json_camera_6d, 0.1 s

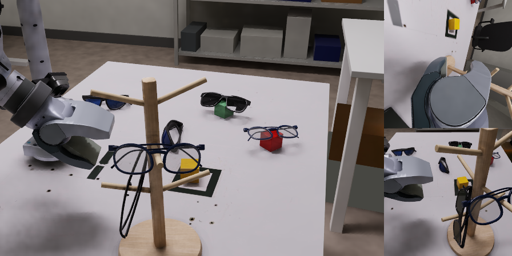R -178 37 871, 73 59 35, 68 -61 -40, 63. Camera 594, 0 -88 -48
{"arm": {"position": [-0.178, 0.037, 0.871], "rotation": [0.021, -0.532, 0.846, 0.682, -0.611, -0.401], "gripper": 0.063}}

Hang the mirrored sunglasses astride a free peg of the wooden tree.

{"arm": {"position": [-0.166, 0.039, 0.886], "rotation": [-0.033, -0.590, 0.807, 0.729, -0.567, -0.384], "gripper": 0.063}}
